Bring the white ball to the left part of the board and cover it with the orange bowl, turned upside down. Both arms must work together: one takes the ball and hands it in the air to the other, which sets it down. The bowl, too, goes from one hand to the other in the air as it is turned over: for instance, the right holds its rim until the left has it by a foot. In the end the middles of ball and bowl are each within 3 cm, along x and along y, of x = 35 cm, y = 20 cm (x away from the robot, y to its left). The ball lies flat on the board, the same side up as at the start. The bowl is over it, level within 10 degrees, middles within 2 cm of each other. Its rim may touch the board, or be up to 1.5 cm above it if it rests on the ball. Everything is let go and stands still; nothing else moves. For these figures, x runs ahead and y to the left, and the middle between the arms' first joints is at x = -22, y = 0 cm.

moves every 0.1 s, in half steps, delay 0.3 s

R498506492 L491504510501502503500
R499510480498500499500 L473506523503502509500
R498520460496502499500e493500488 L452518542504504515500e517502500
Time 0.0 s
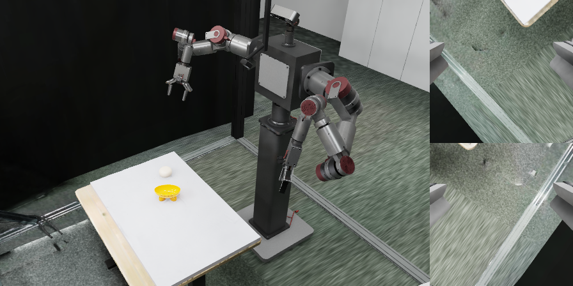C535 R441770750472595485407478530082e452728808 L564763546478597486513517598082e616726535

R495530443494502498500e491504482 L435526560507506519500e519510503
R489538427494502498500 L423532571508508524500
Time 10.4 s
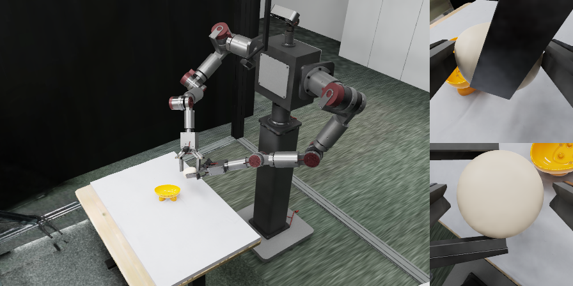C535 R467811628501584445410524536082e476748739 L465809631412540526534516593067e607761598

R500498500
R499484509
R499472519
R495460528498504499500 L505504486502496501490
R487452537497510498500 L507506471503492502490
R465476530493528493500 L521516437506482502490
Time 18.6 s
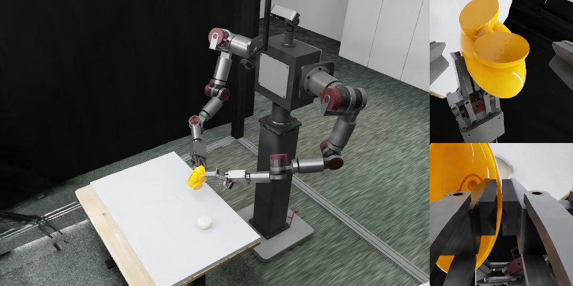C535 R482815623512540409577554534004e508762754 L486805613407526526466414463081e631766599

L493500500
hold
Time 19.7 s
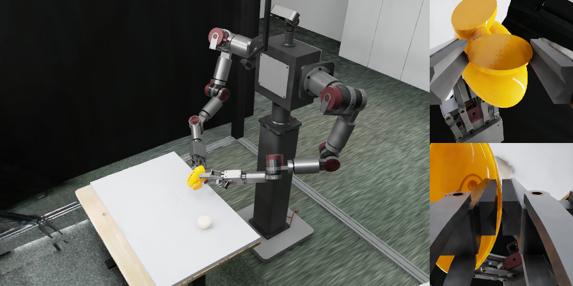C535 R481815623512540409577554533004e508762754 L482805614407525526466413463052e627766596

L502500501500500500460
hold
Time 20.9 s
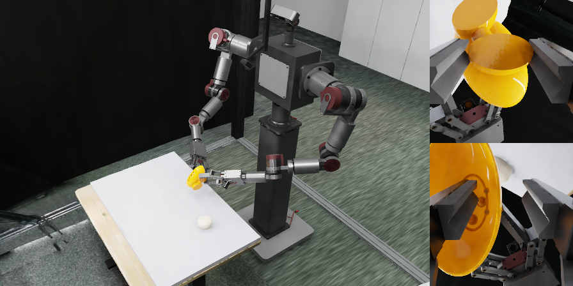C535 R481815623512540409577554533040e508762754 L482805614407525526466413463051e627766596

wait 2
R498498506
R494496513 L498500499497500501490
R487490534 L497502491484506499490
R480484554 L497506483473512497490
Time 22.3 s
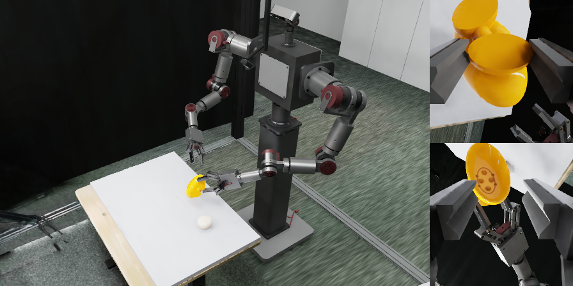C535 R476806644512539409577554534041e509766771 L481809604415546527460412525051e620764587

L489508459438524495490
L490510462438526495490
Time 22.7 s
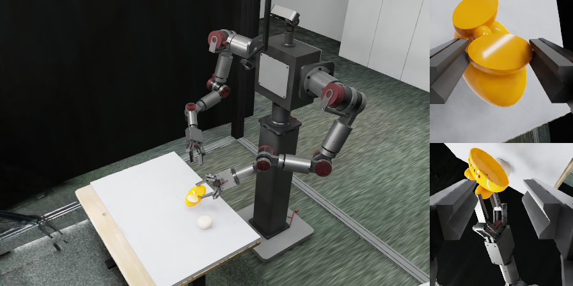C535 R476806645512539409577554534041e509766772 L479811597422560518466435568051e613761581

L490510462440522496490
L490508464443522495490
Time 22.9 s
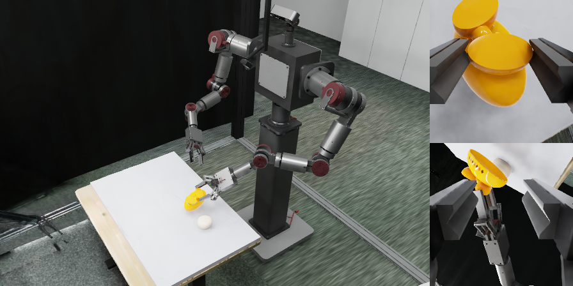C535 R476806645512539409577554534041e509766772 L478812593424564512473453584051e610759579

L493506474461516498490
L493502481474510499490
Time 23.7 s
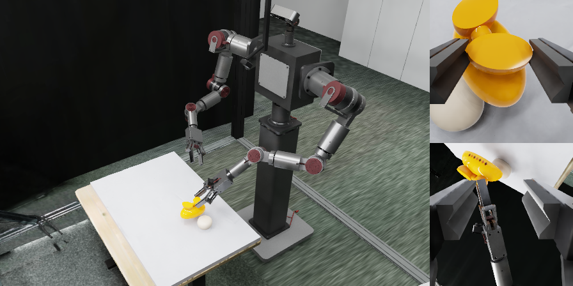C535 R476806645512539409577554534041e509766772 L476815584428569493490499600051e604756577

L518498488502498501490
L540498474503496502490
L558500464503496502490
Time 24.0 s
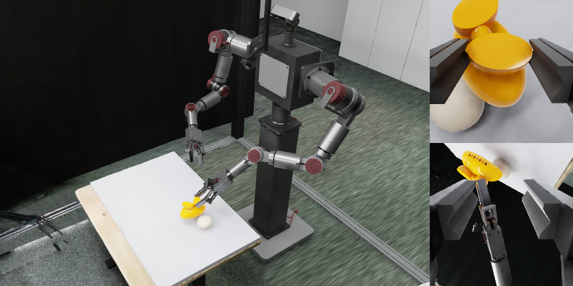C535 R476806645512539409577554534041e509766772 L476815584428569493490500600051e604756576

L558510460503496499490
L552516465503496499490
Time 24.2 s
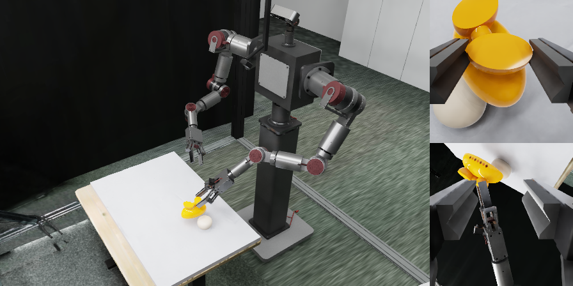C535 R476806645512539409577554534041e509766772 L479814583427568494491499600051e607756575

L532526478
L518536488
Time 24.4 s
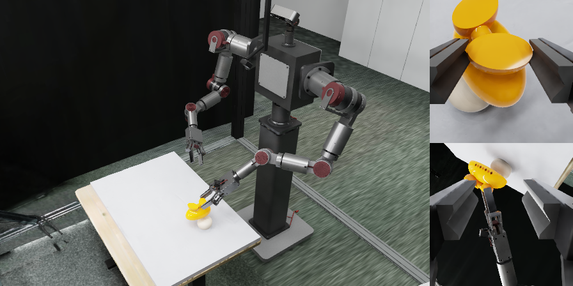C535 R476806645512539409577554534041e509766772 L484814579427568493489498599051e613757573

L507534497
L503532499
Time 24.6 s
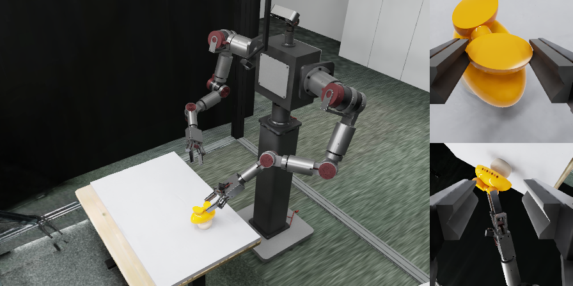C535 R476806645512539409577554534041e509766772 L489816576427568493488497599051e617758571

L502526501
L500522500
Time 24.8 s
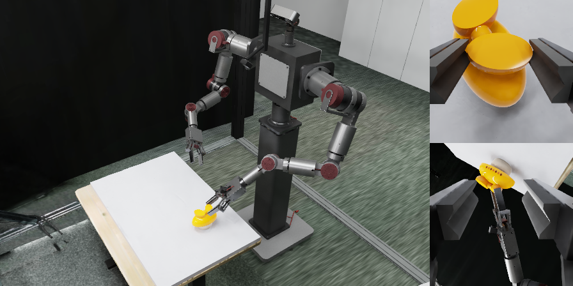C535 R476806645512539409577554534041e509766772 L490820575427568492488498599051e619758572

L500516500
L499510502
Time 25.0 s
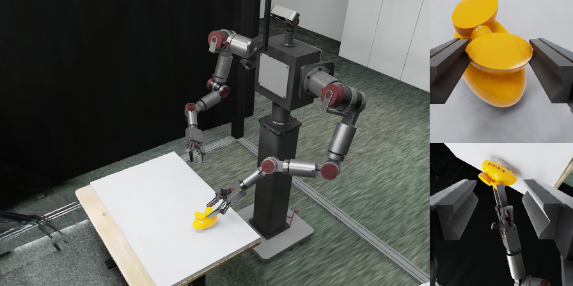C535 R476806645512539409577554534041e509766772 L491823575427568493488498599051e619759572

L501506503
hold
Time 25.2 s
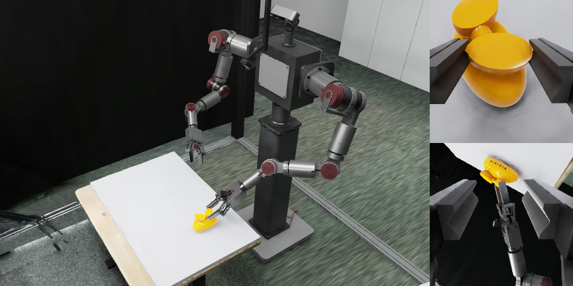C535 R476806645512539409577554534041e509766772 L490825574427568493488498599051e619759573

hold
hold
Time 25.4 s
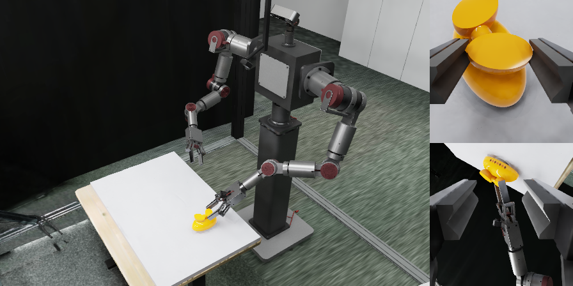C535 R476806645512539409577554534041e509766772 L490825575426567493488498599051e619759573

L500502500502500501532
L500500500502500501532
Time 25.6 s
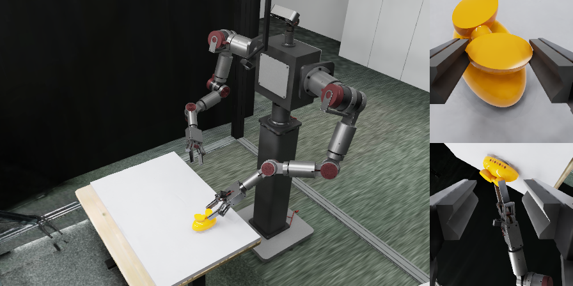C535 R476806645512539409577554534041e509766772 L490825575426567493488498599051e619759573

L501500498500500500528
L500500500500500500510
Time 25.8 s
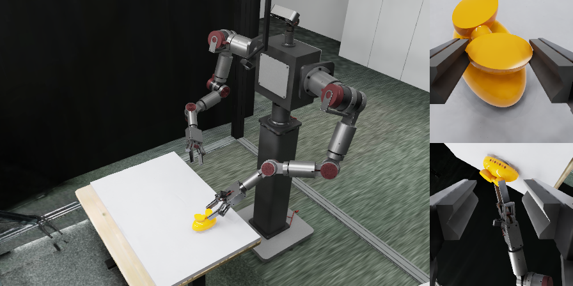C535 R476806645512539409577554534041e509766772 L490825575426567493488497599052e619759573

hold
hold
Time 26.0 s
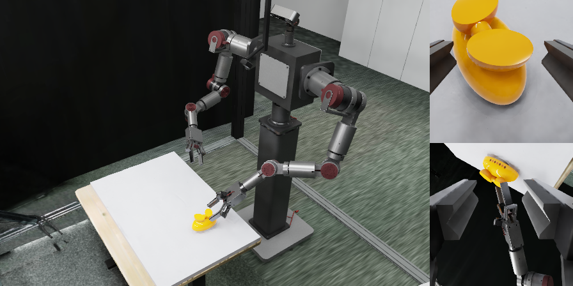C535 R476806645512539409577554534041e509766772 L490825575427567493488497599076e619759573

hold
hold
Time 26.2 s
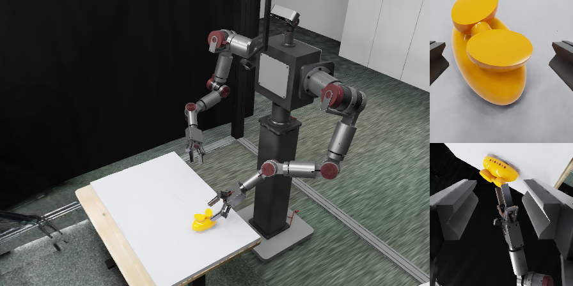C535 R476806645512539409577554534041e509766772 L490825575427567493488497599081e619759573

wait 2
L500498500
L507492500
L513486502
L531472501
L542456502
L554442502
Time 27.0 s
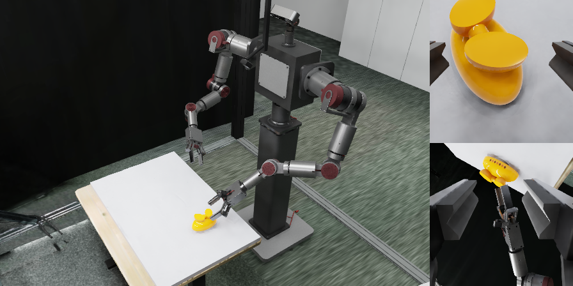C535 R476806645512539409577554534041e509766772 L491824576426567493488496599081e620759573

L558432503
L545448501
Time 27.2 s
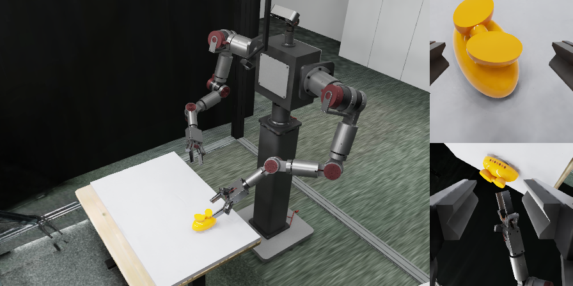C535 R476806645512539409577554534041e509766772 L494820576426567494488496599081e623759572

L532466500
L516484498
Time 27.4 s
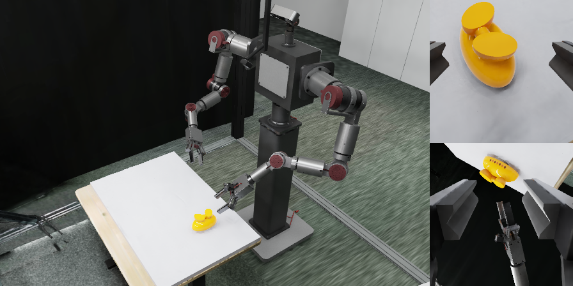C535 R476806645512539409577554534041e509766772 L499813577426567494488496599081e628759570

L506496499
hold
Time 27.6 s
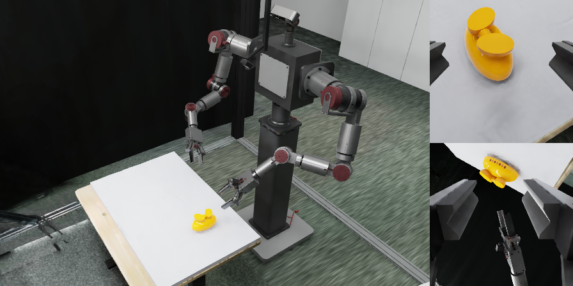C535 R476806645512539409577554534041e509766772 L503808577426567494488496599081e631758568

hold
hold
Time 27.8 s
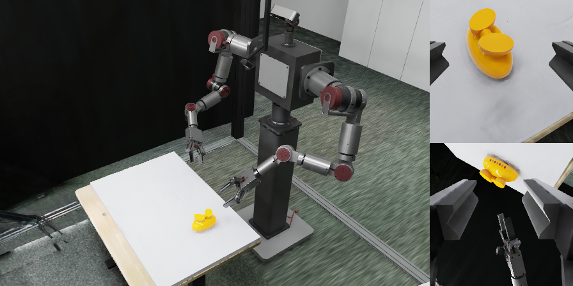C535 R476806645512539409577554534041e509766772 L505807577426567494488496599081e632758568

hold
hold
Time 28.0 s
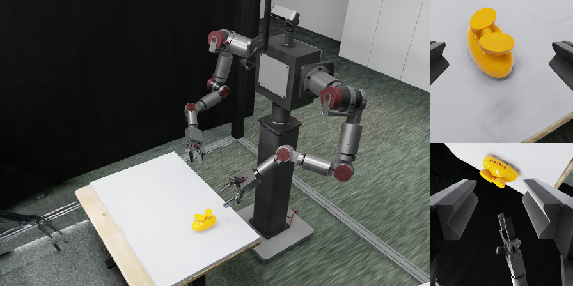C535 R476806645512539409577554534041e509766772 L505807577426567494488496599081e632758568

hold
hold
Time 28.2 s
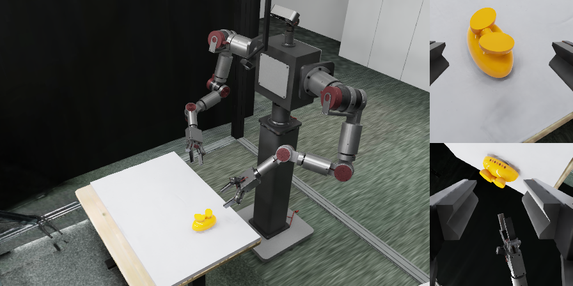C535 R476806645512539409577554534041e509766772 L505807577426567494488496599081e632758568

hold
hold
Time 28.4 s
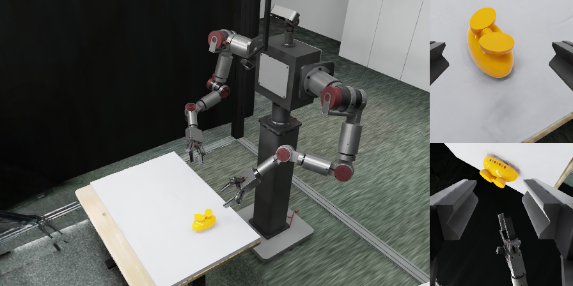C535 R476806645512539409577554534041e509766772 L505807577426567494488496599081e632758568

hold
hold
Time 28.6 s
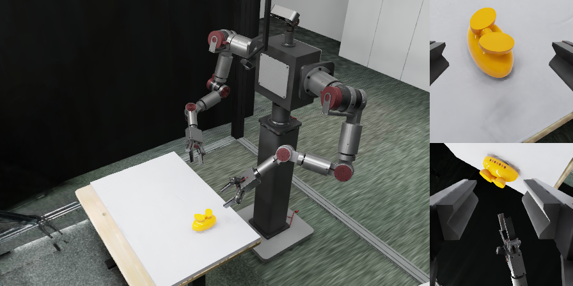C535 R476806645512539409577554534041e509766772 L505807577426567494488496599081e632758568

hold
hold
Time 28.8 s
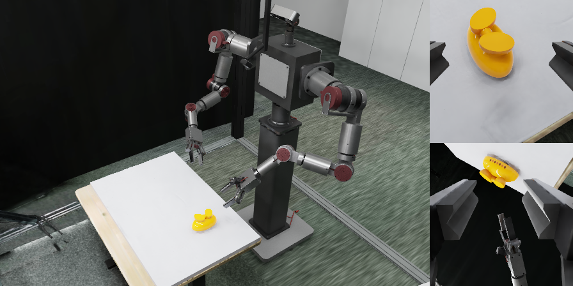C535 R476806645512539409577554534041e509766772 L505807577426567494488496599081e632758568

done
